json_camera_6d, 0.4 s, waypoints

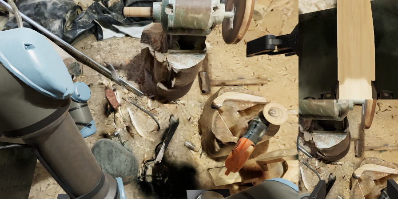R 278 -111 426, -2 -6 100, 100 -3 1, 88. L -499 65 757, -84 32 44, -1 80 -60, 49. Camera 947, 1 -44 -90
{"right": {"position": [0.278, -0.111, 0.426], "rotation": [-0.028, -0.998, -0.060, 0.999, -0.029, 0.014], "gripper": 0.088}, "left": {"position": [-0.499, 0.065, 0.757], "rotation": [0.542, 0.507, 0.670, -0.011, 0.801, -0.598], "gripper": 0.049}}

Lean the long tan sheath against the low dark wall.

{"right": {"position": [0.278, -0.111, 0.426], "rotation": [-0.028, -0.998, -0.060, 0.999, -0.029, 0.014], "gripper": 0.088}, "left": {"position": [-0.498, 0.065, 0.757], "rotation": [0.543, 0.505, 0.671, -0.011, 0.804, -0.595], "gripper": 0.071}}
